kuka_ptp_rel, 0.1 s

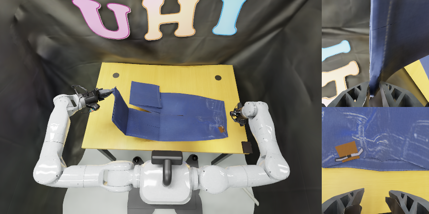R joints 9 -6 -10 -89 5 0 73, 425 -469 172, 25 7 -97, 97 3 25, 30. L joints 70 11 -72 -91 9 -59 -3, 456 322 396, 57 -76 -32, -3 36 -93, 9. Camera -94 22 1266, 47 1 -88, 3 -100 1

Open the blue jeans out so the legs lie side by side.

R: GRIP(31.4)
L: PTP_REL {A1 3.12, A2 2.74, A3 -0.64, A4 0.09, A5 1.27, A6 0.37, A7 4.65}
L: GRIP(0.0)
